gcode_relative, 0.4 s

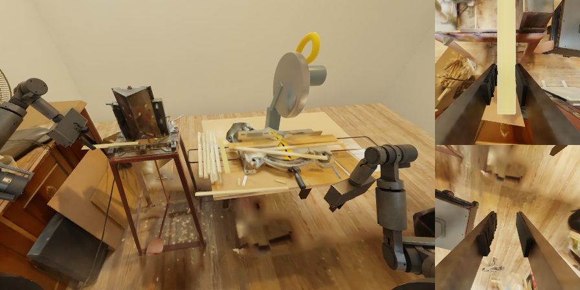R 472 -486 46, 0 -2 -100, 39 -92 2, 26. L 710 580 159, 6 -42 -91, -99 -15 0, 23. Base. Camera 60 -3 747, 75 0 -66, 1 -100 0

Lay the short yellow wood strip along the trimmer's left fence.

T1 G91 G1 X-1.4 Y24.3 Z1.7 A0.5 B-0.1 C9.3 S25.7
T2 G91 G1 X3.1 Y-19.2 Z-8.1 A0.0 B0.0 C0.0 S12.6
